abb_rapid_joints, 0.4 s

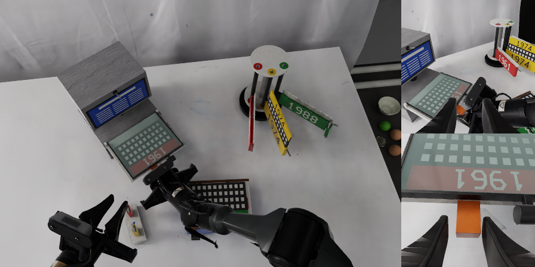R joints 56 122 -69 64 -20 -48, 360 101 66, 69 43 -58, 53 -85 0, 31. L joints -29 35 -31 -1 18 1, 213 161 301, 82 -48 -29, -51 -86 -3, 24. Camera 3 7 944, 47 -3 -88, -11 -99 -2
T_ROB_R: MoveAbsJ [56.4,122.4,-69.0,64.4,-19.8,-48.0], vmax, fine, tool0;
T_ROB_R: g_MoveTo 31.5;
T_ROB_L: MoveAbsJ [-29.4,35.2,-30.9,-1.3,17.9,1.3], vmax, fine, tool0;
T_ROB_L: g_MoveTo 23.9;

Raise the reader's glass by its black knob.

T_ROB_R: MoveAbsJ [56.4,122.3,-69.4,63.7,-20.8,-47.2], vmax, fine, tool0;
T_ROB_L: g_MoveTo 25.4;
